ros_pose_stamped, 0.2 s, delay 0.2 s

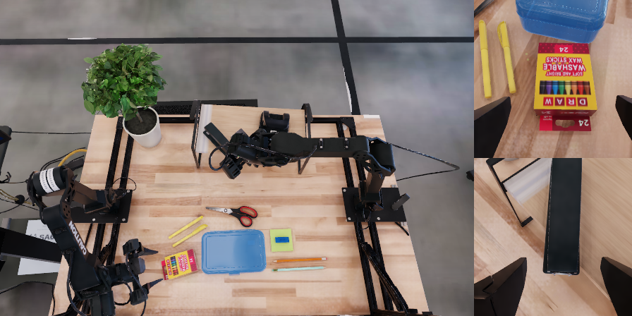R 124 4 209, 45 44 -77, 70 -71 0, 55. L -213 256 85, 22 -71 -67, -96 -29 0, 79. Camera -291 14 1051, 42 -1 -91, -1 -100 1
right_pose: {position: {x: 0.1238, y: 0.0041, z: 0.2087}, orientation: {x: -0.872, y: -0.357, z: -0.310, w: 0.128}}
right_gripper: {position: 0.0546}
left_pose: {position: {x: -0.2134, y: 0.2563, z: 0.0848}, orientation: {x: 0.736, y: -0.543, z: 0.325, w: 0.242}}
left_gripper: {position: 0.0788}

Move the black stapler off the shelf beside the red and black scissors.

right_pose: {position: {x: 0.1310, y: 0.0089, z: 0.2108}, orientation: {x: -0.875, y: -0.349, z: -0.311, w: 0.123}}
right_gripper: {position: 0.0550}
left_pose: {position: {x: -0.2136, y: 0.2563, z: 0.0846}, orientation: {x: 0.736, y: -0.542, z: 0.324, w: 0.242}}
left_gripper: {position: 0.0798}
